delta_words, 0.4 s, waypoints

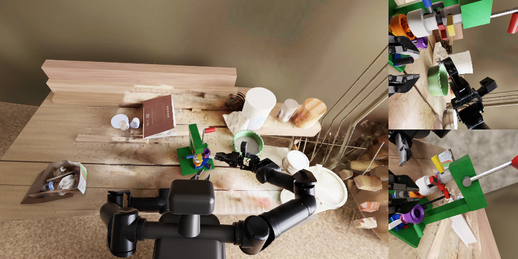R 165 1116 561, -92 21 32, 37 34 86, 12. L 87 1161 467, 61 4 79, 77 16 -61, 37. Camera 1276, 2 83 56, 100 -2 0

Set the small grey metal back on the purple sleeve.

R left 43 down 18 away 45 tipaway 9 ccw 2 tipright 16 close 12 L right 9 down 21 away 17 tipnear 13 ccw 9 tipleft 1 open 1
